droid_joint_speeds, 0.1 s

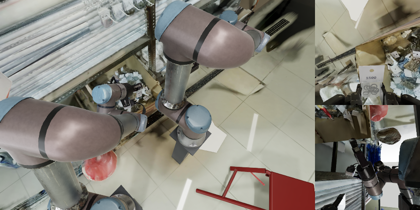R joints 5 -89 119 -41 -66 -174, 253 -359 498, 34 92 -17, -94 34 0, 87. L joints 32 -67 129 -193 -105 -30, 370 -225 331, 12 -69 -71, 58 63 -52, 32. Camera -88 97 1160, 33 -34 -88, -72 -69 0

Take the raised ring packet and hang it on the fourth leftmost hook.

[0.34, -0.18, 0.24, -0.11, 0.34, 0.09, 0.00, 0.09, -0.02, 0.03, -0.74, -0.23, -1.08, 0.99]
